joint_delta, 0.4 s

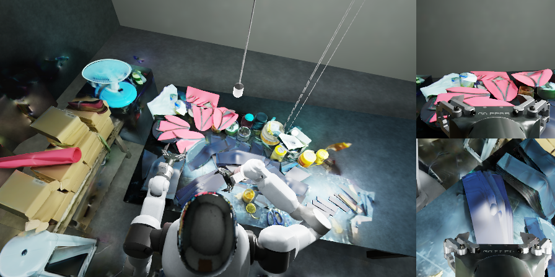R joints -34 47 -19 113 -15 -10 -72, 361 -29 133, 3 56 -83, 78 50 37, 98. L joints 84 -77 -34 -116 -11 25 5, 548 226 200, 96 -14 -24, -15 -99 -2, 102. Camera -81 1 1346, 52 4 -86, 9 -100 1

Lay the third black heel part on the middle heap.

R536535422492507559505495
